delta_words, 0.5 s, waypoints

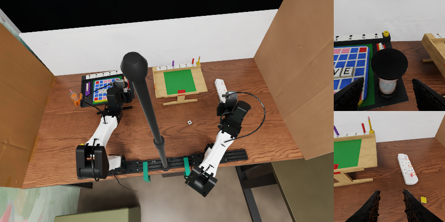R 284 763 472, 1 42 91, 100 0 -1, 30. L -267 781 568, 0 40 91, 100 0 0, 61. Camera 1011, -2 88 48, 100 2 0

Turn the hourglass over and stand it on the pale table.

R up 1 tipaway 1 tipright 1 open 1 L down 15 away 25 tipnear 1 open 1
